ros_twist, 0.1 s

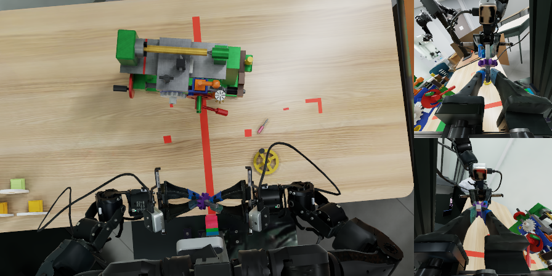R 130 -7 243, 3 100 0, 90 -3 44, 9. L 142 28 222, -2 -100 -2, -89 2 -45, 9. Camera 175 0 1470, 8 -1 -100, -9 -100 0

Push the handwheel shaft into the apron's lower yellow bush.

right_twist: {linear: {x: 0.000, y: 0.000, z: 0.000}, angular: {x: 0.00, y: 0.00, z: 0.00}}
right_gripper: {position: 0.000}
left_twist: {linear: {x: -0.010, y: 0.007, z: -0.019}, angular: {x: 0.04, y: 0.08, z: 0.00}}
left_gripper: {position: 0.000}
